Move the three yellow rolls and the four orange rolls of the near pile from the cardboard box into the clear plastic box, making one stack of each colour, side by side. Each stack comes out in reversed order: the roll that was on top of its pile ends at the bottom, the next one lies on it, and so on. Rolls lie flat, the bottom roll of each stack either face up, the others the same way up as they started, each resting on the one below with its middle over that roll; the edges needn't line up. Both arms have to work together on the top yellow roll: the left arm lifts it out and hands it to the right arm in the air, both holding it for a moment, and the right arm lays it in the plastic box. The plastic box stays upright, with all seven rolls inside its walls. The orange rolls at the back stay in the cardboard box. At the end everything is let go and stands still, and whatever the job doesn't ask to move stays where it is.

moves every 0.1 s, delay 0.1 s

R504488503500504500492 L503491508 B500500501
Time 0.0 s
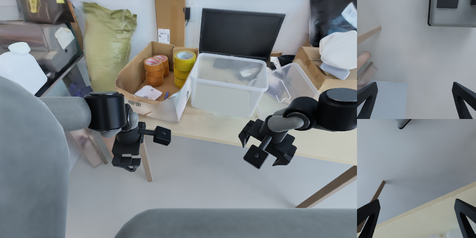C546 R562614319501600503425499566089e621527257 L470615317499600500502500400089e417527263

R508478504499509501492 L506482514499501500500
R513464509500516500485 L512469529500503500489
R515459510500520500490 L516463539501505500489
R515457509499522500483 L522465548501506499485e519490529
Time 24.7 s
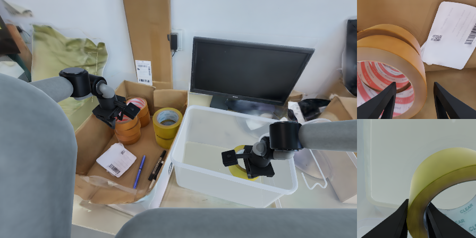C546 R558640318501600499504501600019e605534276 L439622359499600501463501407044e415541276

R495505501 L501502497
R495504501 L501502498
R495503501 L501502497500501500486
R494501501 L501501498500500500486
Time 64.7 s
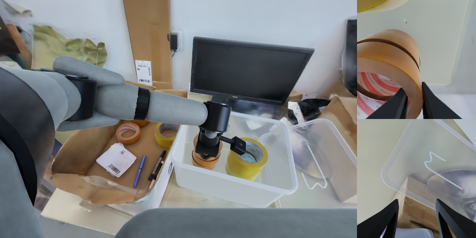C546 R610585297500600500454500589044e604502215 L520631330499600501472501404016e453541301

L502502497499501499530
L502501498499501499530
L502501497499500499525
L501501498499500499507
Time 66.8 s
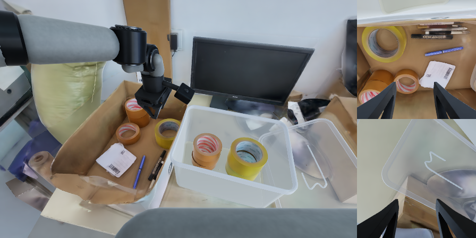C546 R610585297500600500454500589044e604502215 L478593346500600502465502407044e426511278

L429503523
L431507523500500500500
L440524517e490520501
L449539513498500501500
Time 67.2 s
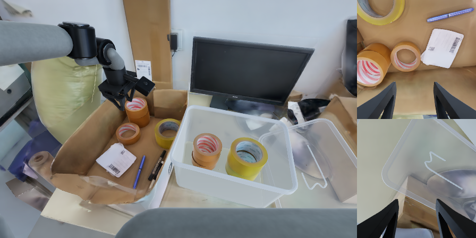C546 R610585297500600500454500589044e604502215 L454594355501600502463502407044e422513274

L469558505
L483567502
L501562500
L505554499
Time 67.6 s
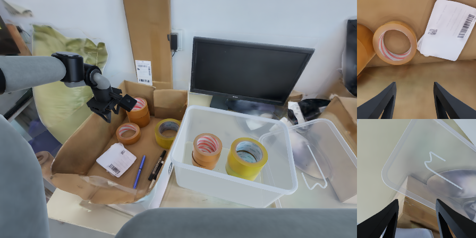C546 R610585297500600500454500589044e604502215 L437613359499600501464501407044e420524278

L503537500
L501525501
L502511503
L501502504
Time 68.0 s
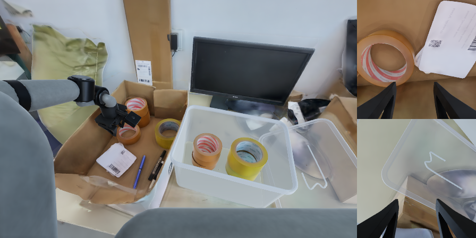C546 R610585297500600500454500589044e604502215 L439631358499600500463499407044e422533282

L501498503
L499498503
L500498503
L499498503
L500498502
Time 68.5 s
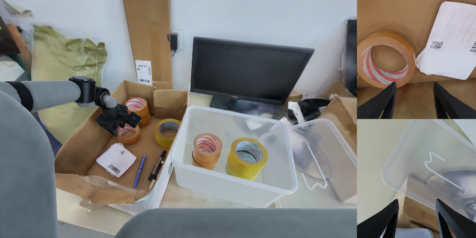C546 R610585297500600500454500589044e604502215 L439631358500600500463500407044e422534283

hold
hold
L499513503
L499526506
L501540503
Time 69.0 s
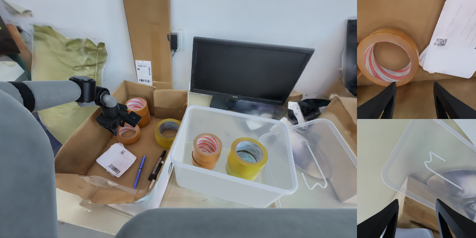C546 R610585297500600500454500589044e604502215 L438632360499600501463501407044e423534283

L504546498
L504538497
L504527498
L503512500500501499487
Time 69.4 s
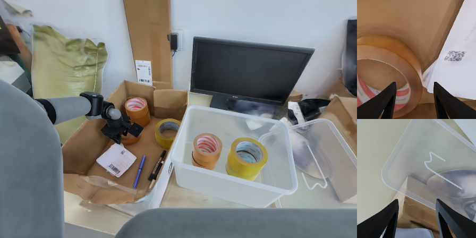C546 R610585297500600500454500589044e604502215 L438647361499600500463500407044e427545287

L502503500500501499487
L500500500500500500492
hold
hold
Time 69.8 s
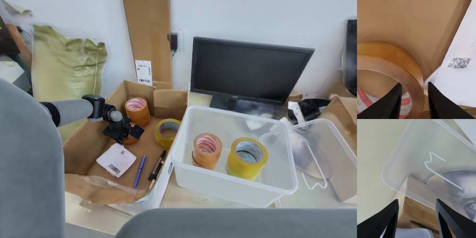C546 R610585297500600500454500589044e604502215 L439650361500600500462500407030e428547288

hold
L500500500500500500469
L500500500500500500469
L500500500500500500483
L500500500500500500485
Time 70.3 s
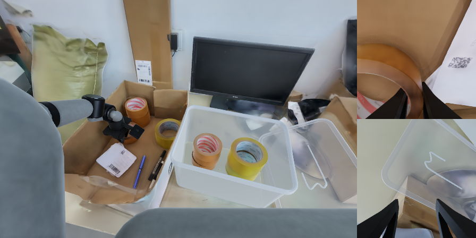C546 R610585297500600500454500589044e604502215 L439650361500600500462500407016e428547288

L500500500500500500485
L500500500500500500485
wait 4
L500490500
L500479500
L499457501
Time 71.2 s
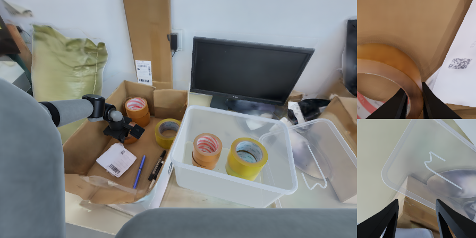C546 R610585297500600500454500589044e604502215 L440648361501600500462501408016e427545288

L495442502
L492430504
L492426504
L499426500
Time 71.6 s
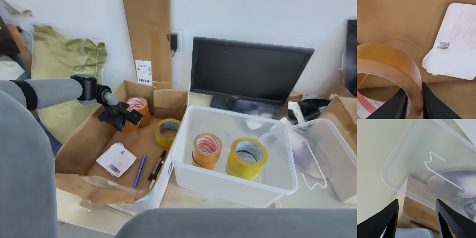C546 R610585297500600500454500589044e604502215 L440627361501600501461501408016e423533283

L504428496
L520437489500498501490
L532444485
L549463478499499501490
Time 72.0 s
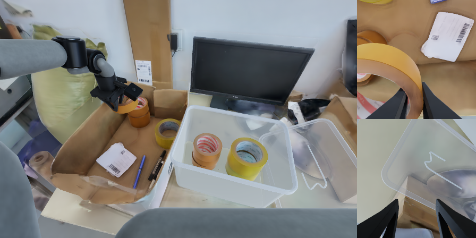C546 R610585297500600500454500589044e604502215 L446601359500600502463502407016e421519277

L556476476499498501490
L561489473499498500490
L565495473
L567498474500500500490
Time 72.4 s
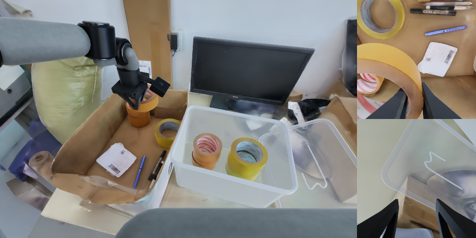C546 R610585297500600500454500589044e604502215 L464593351499600501467501406016e423512275

L567498475500499500490e517505522
L568498475500499500490e521508526
L568499474
L567501473500500499490
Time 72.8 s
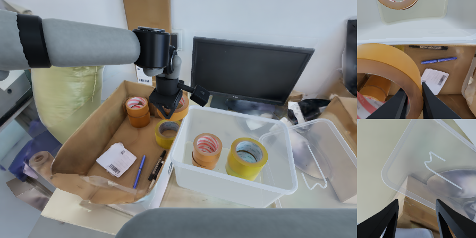C546 R610585297500600500454500589044e604502215 L493592339498600501470500405016e431514285

L567501474500500499490
L555509478
L544518482500501499490
L524523489
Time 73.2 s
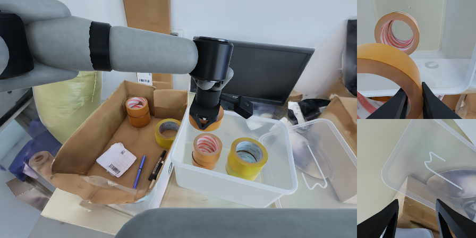C546 R610585297500600500454500589044e604502215 L517594331500600502470502405016e444519295

L510523495
L502514497
L500505500
hold
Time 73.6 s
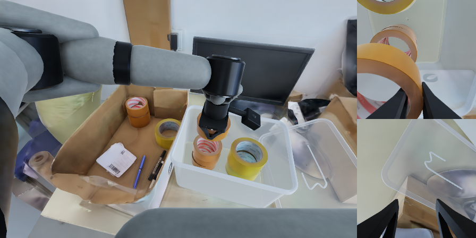C546 R610585297500600500454500589044e604502215 L521601328500600500471500404016e448525299

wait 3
L500515501
L500529501500499500490
L499543497
L499546495
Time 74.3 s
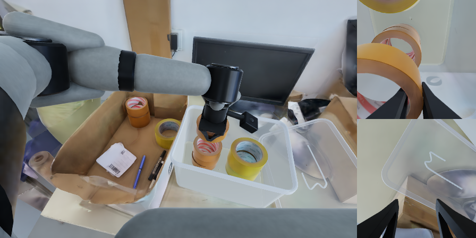C546 R610585297500600500454500589044e604502215 L521605330500600503472502404016e449527300

L502534497
L503524497
L504514498
L502509499
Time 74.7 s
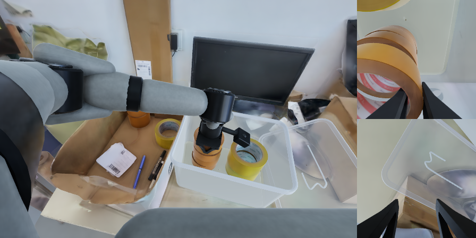C546 R610585297500600500454500589044e604502215 L520620329499600501473500404016e450537301

L502506499
L502505498
L502504498
L502503498
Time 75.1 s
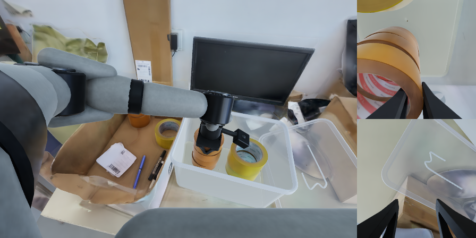C546 R610585297500600500454500589044e604502215 L520622329499600501473501404016e450538301

L502501499499501499530
L502500498499501499530
L501500498499501500525
L500501498500500500507
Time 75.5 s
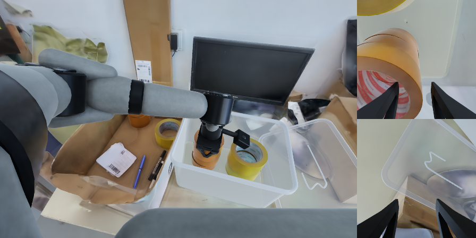C546 R610585297500600500454500589044e604502215 L521622329500600501472501404041e450538301

hold
hold
L500501498
hold
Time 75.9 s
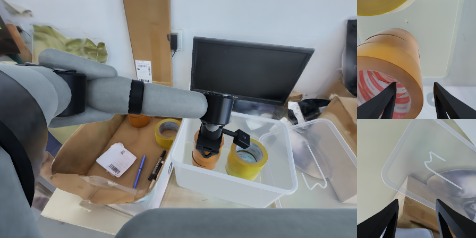C546 R610585297500600500454500589044e604502215 L521622329500600501472501404044e450538301

hold
L499486499
L499472500
L491452507499507501500
L482439517500513501500
L468441530502520500500
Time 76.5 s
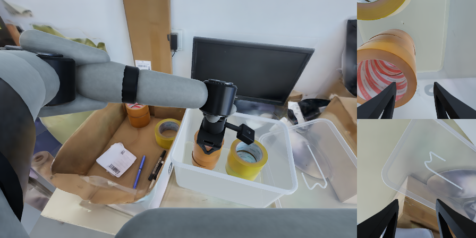C546 R610585297500600500454500589044e604502215 L520611328500600499464499407044e447530299

L457451537502524500500
L445472543501524502500
L442485546501524502500
L443494544500525501500
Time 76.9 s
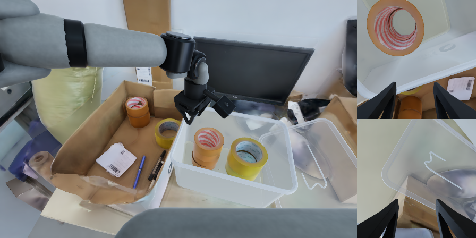C546 R610585297500600500454500589044e604502215 L506594343501600501433501426044e437516291

L445500541499525501500
L445512539499525501500
L448521537499525501500
L461541527498523501500
